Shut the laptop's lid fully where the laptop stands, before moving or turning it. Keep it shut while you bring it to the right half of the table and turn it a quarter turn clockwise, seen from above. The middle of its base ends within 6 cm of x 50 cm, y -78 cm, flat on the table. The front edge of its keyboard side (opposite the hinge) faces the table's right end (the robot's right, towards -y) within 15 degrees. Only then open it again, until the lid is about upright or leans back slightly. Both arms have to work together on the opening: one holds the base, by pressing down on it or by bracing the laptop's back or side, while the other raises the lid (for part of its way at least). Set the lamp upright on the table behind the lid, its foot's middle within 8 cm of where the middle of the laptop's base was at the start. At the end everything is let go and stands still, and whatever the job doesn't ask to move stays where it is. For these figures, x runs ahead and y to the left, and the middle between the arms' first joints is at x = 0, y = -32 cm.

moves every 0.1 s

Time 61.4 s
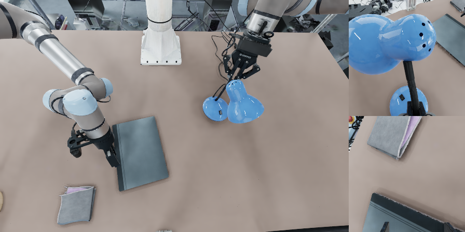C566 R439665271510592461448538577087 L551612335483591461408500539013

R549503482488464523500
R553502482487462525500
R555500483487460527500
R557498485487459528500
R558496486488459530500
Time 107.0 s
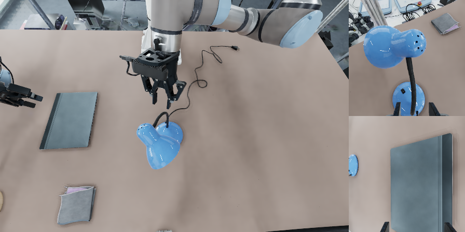C566 R354647328561579504421561495087 L486609308493591459407509537048

L432532505506494511500
L406543511509492515500
L384552519512490518500
L405542517510492515500
L394546526512491516500
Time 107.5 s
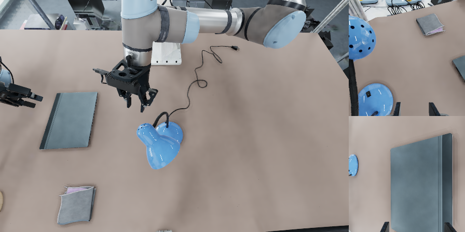C566 R354647328561579504421561495087 L460620310482592466405493529048

L385548535514490517500
L407538531512492514500
L397541541514491515500
L392541550516490516500
L414533543513492513500
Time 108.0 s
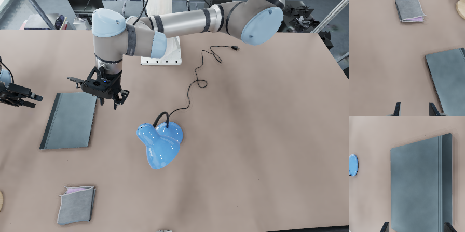C566 R354647328561579504421561495087 L430633320470592476405474517048

L409533552516491513500
L410530558517490513500
L410528565518490513500
L416525566518490512500
L430520560516492510500
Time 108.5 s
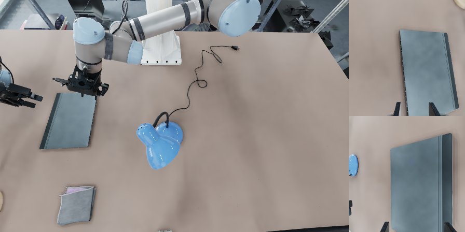C566 R354647328561579504421561495087 L403642337460591488408460502048

L448514548512494508500
L466509533508496505500
L480505521505498503500
L489503512503499501500
L494502507
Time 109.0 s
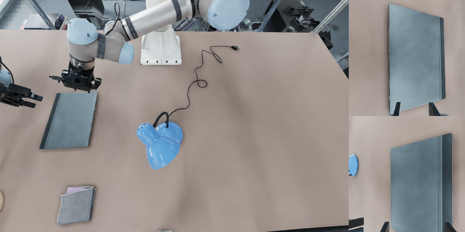C566 R354647328561579504421561495087 L393644346456589494411455494048

L497501505
L498501504
L499500503
L499500502
hold
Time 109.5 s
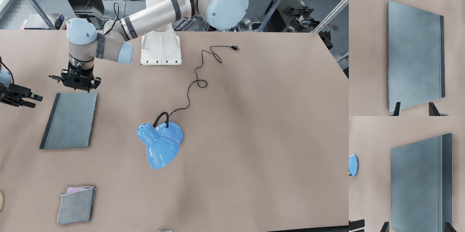C566 R354647328561579504421561495087 L392644347456589495411455494048

hold
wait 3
R499506500500500497500 L501501500
R499512500500500495500
R499517500500500493500
R499520500500500491500 L501502501
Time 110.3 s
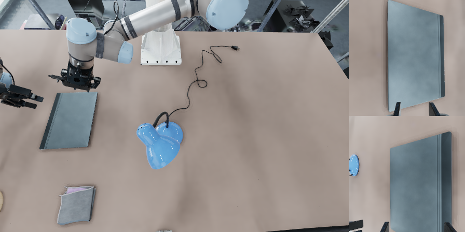C566 R353649328564577505423564496087 L392644347456589495411455494048

R499521500500500491500 L501502501
R499522500500500490500 L501503501
R499523501500500490500 L502504502
R499523501500500490500 L501504502
R499523501501500490500 L501503502
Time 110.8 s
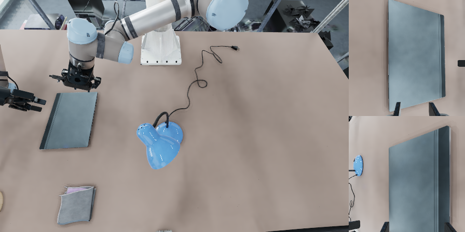C566 R353656328571570504430571496087 L392645347456589494411455494048

R499523500501500491500 L500502502
R500522500501500493500 L500503502
R502522500500500494500 L500503503
R503521500500500496500 L501504503500500501495
R505520500 L501505504500500501495
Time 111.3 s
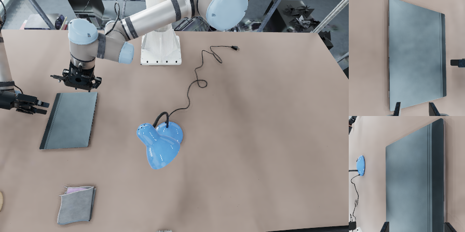C566 R352663329576565505435576496087 L393646348456589494411455494048

R505516500 L501506505499500501494
R504512500 L501506505
R504509500 L501507506
R503506500 L501507506
R504504500 L501507506
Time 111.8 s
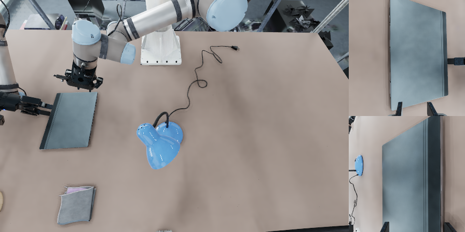C566 R353667329576564505436577497087 L393648350455589494411455495043

R505502499 L501508506
R505501499 L501508506500501500494
R505500499 L501508507500501500494
R506499499 L501508507500501500492
R506498499 L502509507
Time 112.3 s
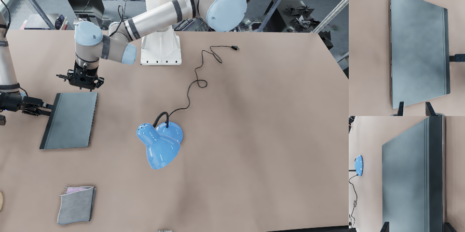C566 R354667329576564505436577497087 L393650351455589494411455495038

R505498500 L502510507500500500495
R505497500 L502509507
R505497500 L502509507
R505496500 L501509507
R505496500 L501509507500500500495
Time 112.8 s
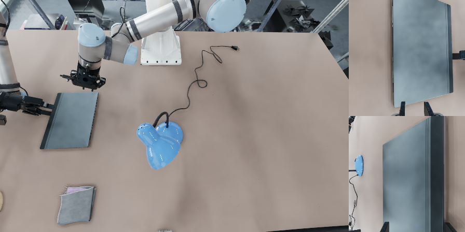C566 R355667329576564505436576497087 L394653354455589494411455495033

R505496499 L501509507
R505496499 L502509507500500500494
R505496499 L502510507
R505495499 L502509507500500500495
R505495500 L502509507
